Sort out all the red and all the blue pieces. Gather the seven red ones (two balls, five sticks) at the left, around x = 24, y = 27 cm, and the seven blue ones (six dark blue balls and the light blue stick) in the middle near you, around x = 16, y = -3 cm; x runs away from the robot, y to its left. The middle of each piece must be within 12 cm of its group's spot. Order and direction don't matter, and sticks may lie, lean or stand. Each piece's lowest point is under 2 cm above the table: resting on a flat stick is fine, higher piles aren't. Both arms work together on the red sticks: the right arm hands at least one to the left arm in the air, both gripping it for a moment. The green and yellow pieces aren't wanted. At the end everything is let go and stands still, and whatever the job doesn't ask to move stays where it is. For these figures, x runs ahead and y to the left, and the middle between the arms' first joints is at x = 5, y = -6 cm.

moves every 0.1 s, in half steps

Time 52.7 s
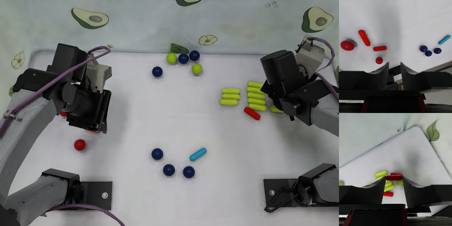C570 R581688334537568564586501449051 L456683303526596512593478472035

R383452461525400492490 L655444535480508439500
R379458455524394488490 L657444532480508439500
R378464452524390490490 L656444526476510438500
R378466450525388492490 L655444524474512438500
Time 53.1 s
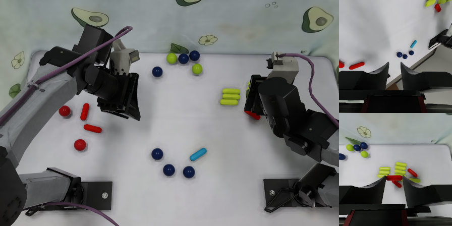C570 R558681328492554584600505507051 L482677311556583501580446472035

R375468446526386496490 L652444521472512439500
R368470444526382498490 L650444518472514441500
R368474442525382503490 L632448511472512447500
R367476440524380507490 L614452507473512453500
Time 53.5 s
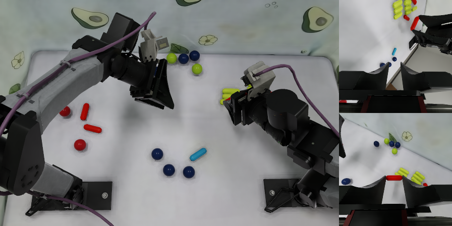C570 R542677323453544576586503552051 L501673315575566491562426474035

R373482436521384510490 L584464500478510466500
R380486431519388512490 L564474494483508477500
R412490438513412511490 L548492485485506487500
R439486448510434510490 L543508480488504494500
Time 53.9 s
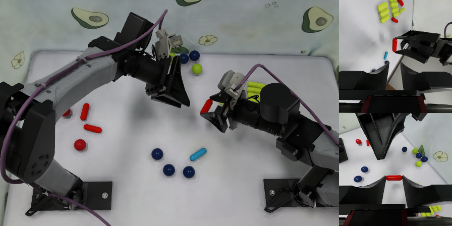C570 R523677315417535543547502588051 L512671316583554485550416478035

R465480465508458508490 L531512481489504498500
R479474478508474508490 L518514482488504501500
R488472490510484508490 L510514488490502502500
R491472496510488506490 L508512488494502499500
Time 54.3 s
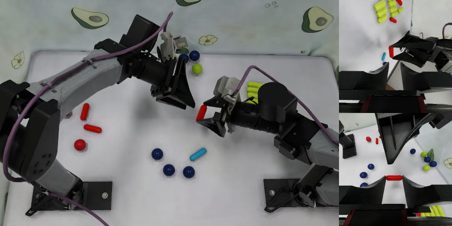C570 R520678312412534534537503593051 L515672315583553483550416481035

R493474497508492506490 L508510488494504499500
R494474499508492506490 L505508487494504501500
R494476501507494505490 L506506488496504501500
R494476501507496505490 L504506491
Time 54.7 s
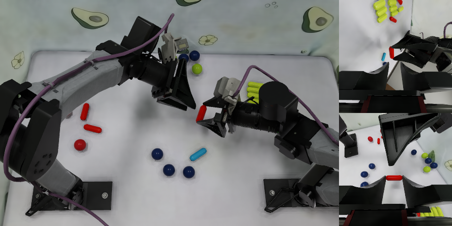C570 R520677311411533531534502594051 L515672314583553483550415481035

R495478503505498505490 L503504493
R495480505505500505490 L501502496
R497486505
R499490504
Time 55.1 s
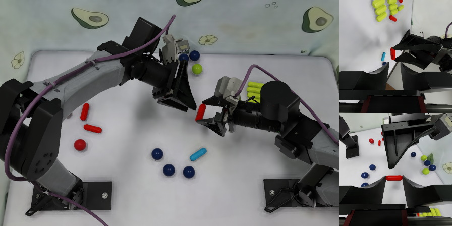C570 R519675311410531531533500595051 L516673313583553482550415481035

R498494502
hold
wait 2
L505508497
L511514495496500501500
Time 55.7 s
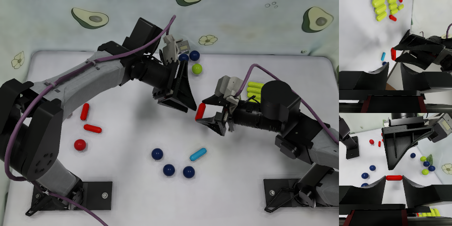C570 R519674311410530531533500595051 L516673313583553481550415482035

L526526490
L540536487496496501500
L536532488495496503500
L523526493493494506500
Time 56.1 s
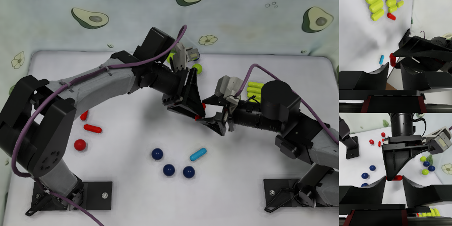C570 R519674311410530531533500595051 L522677310583551479548414483035

L510516506497492505500
L504508509501494504500
L500506508503494503500
L500506508505496503500
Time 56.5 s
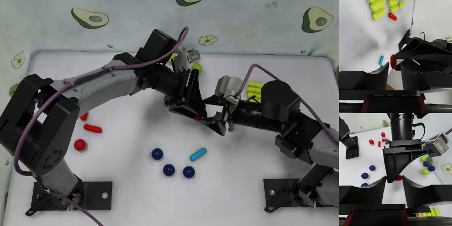C570 R519674311410530531533500594051 L523678310583552479550414485035

L500506508
L502504508
L501504506504498501464
L501502504502498500464
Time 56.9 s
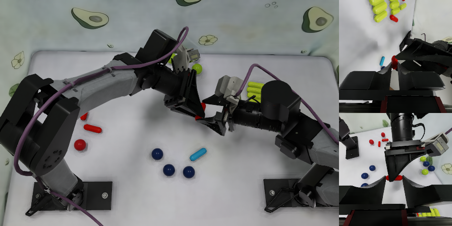C570 R519674312410530531533500594051 L523679311583553481551415484017

L500500502500500500483
L500500500500500500483
L500500500500500500483
hold
R502502500498500500521
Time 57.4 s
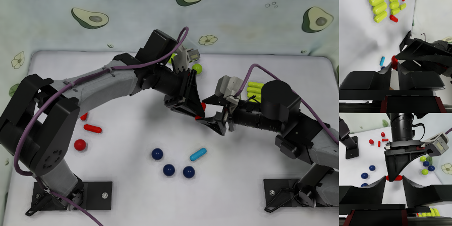C570 R519674312410530532533500594052 L523679311583553481550415484017

R502502500498500500521
R502500498500500500519
R502502498
R524508486497500497500 L494470501503502493490
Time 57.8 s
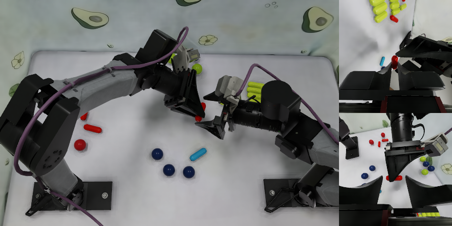C570 R520674311410530532533500594072 L523679311583553481551415484017

R544514476495500495500 L489442505508502488490
R547496483499500496500 L469432509510502490490
R539484491501496496500 L453422517514502491490
R511496520503494487500 L420450518520494506490
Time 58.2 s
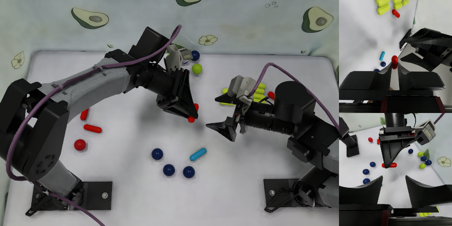C570 R526673310412533534536501593072 L518677309581555479553416489017

R486502548506492480500 L396480513525490521490
R466506584508490472470 L365500510531484538490
R462522603508492461470 L338518508532480550490
R458524616511494459483 L323528513532478558490
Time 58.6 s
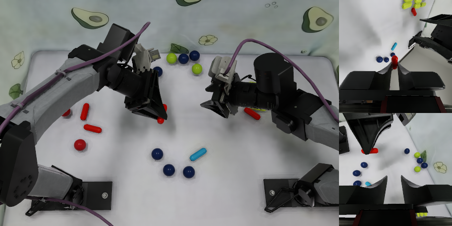C570 R521674323417547530533497594042 L495676308569572491572431493017

R457522627517496457500 L315532515533480564490
R460530630519498455500 L310536512529482567490
R460536632518498453500 L307540509524482570490
R465540625517500455500 L302542506519484574490
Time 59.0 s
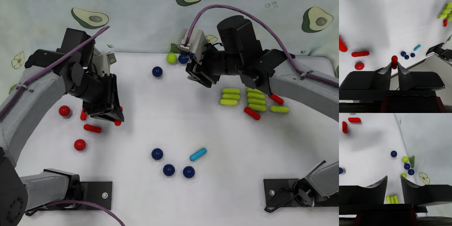C570 R513678345430563533532485594042 L466681309542591505591458500017

R467540616517500459500 L300542502515484575490
R476536583513500466500 L316550501510486570490
R481534560510498473500 L331558497502490565490
R490536537506498482500 L380568496500496547490
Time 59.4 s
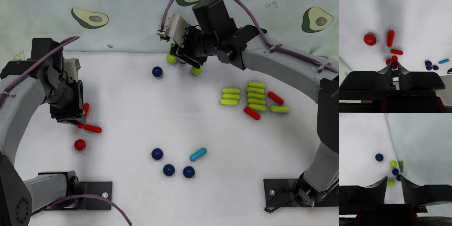C570 R509682359441571539530475592042 L440691310510599512599488510017

R494542526506496490500 L419576494497500533490
R497544513503496493500 L455570490494502520490
R499544506501496494500 L473558488494502512490
R504542499496496493500 L482532492498502509490
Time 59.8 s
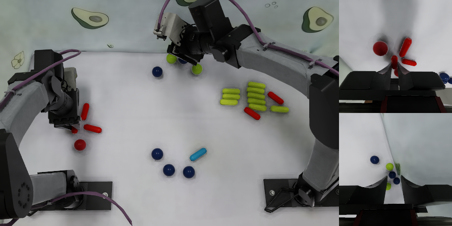C570 R508684362441570541530471591042 L434702310502599511599497510017

R505540495496496493500 L484514493497502507490
R506536492494496493500 L487502497
R506536492494496493500 L488500501
R506536492494496493500 L488500501
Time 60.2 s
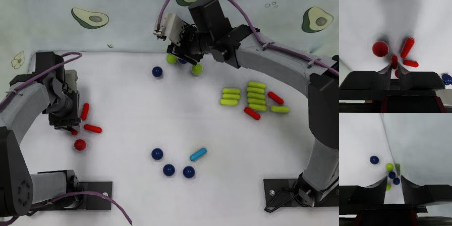C570 R508685362441570541529471591042 L433703309501599510600498510017

R504536491494496493500 L490500500
R504532491494498493500 L490500502
R504522491495498495500 L494498501
R505514493 L496498501
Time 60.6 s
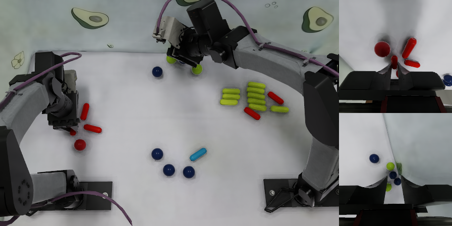C570 R508688362442572539528472592042 L432703309499600510600500509017

R503508495
R501506496
R502506498
hold
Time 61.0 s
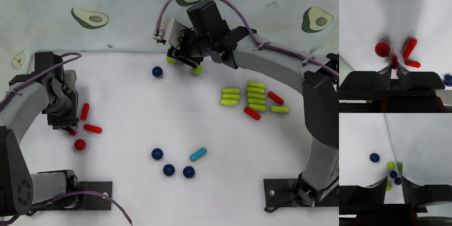C570 R509689362443572539527472592042 L432703309499600510600500509017

hold
hold
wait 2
R500508500 L500498502502500500520
R500516502 L501496504502500500520
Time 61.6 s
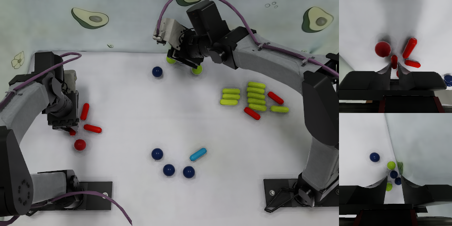C570 R509690361443573538527473592042 L432703309499600510600500509027

R504540509 L500496502502500500517
R506558519499500504500 L500496502
R507554515 L500490508
R509542512 L499482513504500499500
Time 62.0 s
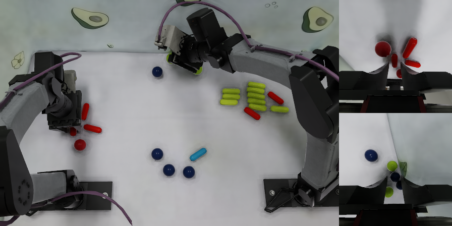C570 R509698362443573538527474593042 L432703309499600510600500509036

R502514510 L500474516
R495496507 L500468518508500500500
R495492505504498501500 L500466516508500500500
R492494502 L501464512506500499500
